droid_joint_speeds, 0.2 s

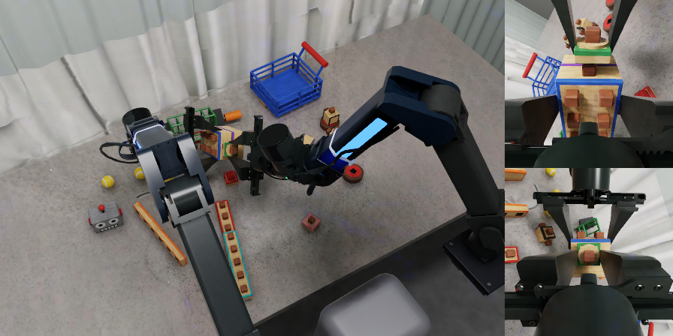R joints 40 125 61 37 19 131, 448 49 166, 84 29 -45, 53 -38 76, 31. L joints -4 150 115 -40 61 -47, 503 60 136, 4 -88 -48, -54 38 -75, 63. Camera -169 354 1037, 51 -29 -81, -51 -86 -1

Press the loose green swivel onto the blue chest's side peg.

[-0.01, 0.03, 0.06, -0.03, -0.01, -0.01, 1.00, 0.00, 0.00, 0.00, 0.00, 0.00, 0.00, 0.73]
